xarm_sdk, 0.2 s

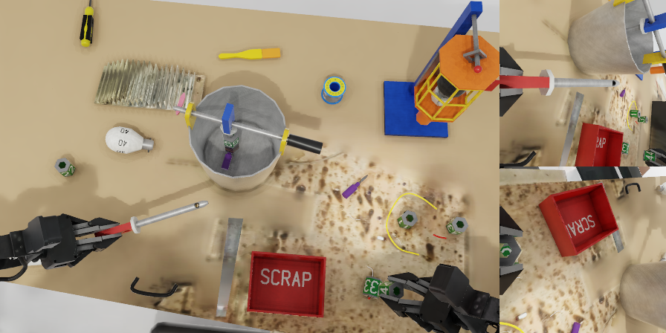R 235 -245 102, 21 68 -70, 92 -38 -10, 28. L 287 266 102, 34 -75 -57, -93 -37 -6, 12. Camera 159 1 1087, 27 3 -96, 10 -99 0
right.set_servo_cartesian([235.3, -245.0, 101.9, -171.7, -44.9, 61.4])
right.set_gripper_position(222)
left.set_servo_cartesian([286.5, 266.2, 102.1, -173.9, -55.1, -73.0])
left.set_gripper_position(97)

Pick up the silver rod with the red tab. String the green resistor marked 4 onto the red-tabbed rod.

right.set_servo_cartesian([247.0, -190.5, 127.9, -165.2, -55.1, 57.9])
right.set_gripper_position(0)
left.set_servo_cartesian([271.9, 212.1, 123.1, -164.3, -62.1, -89.9])
left.set_gripper_position(0)
